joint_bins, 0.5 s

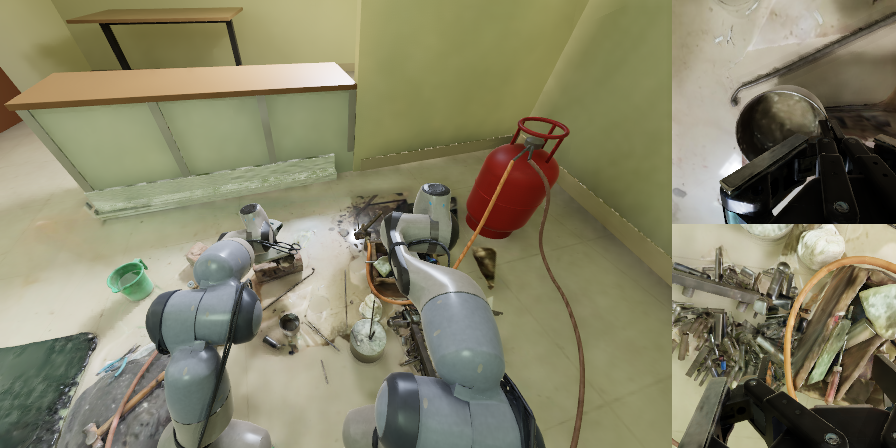R joints 0 -20 -16 -125 -9 108 56, 440 -370 364, 4 -5 -100, 94 35 2, 88. L joints -12 20 9 -107 -13 130 -9, 639 148 163, 5 -12 -99, -24 96 -13, 5. Camera -85 -66 1115, 70 -4 -71, -7 -100 -1

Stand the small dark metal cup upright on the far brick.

128 128 128 128 128 128 128 255 139 148 129 152 125 124 129 0
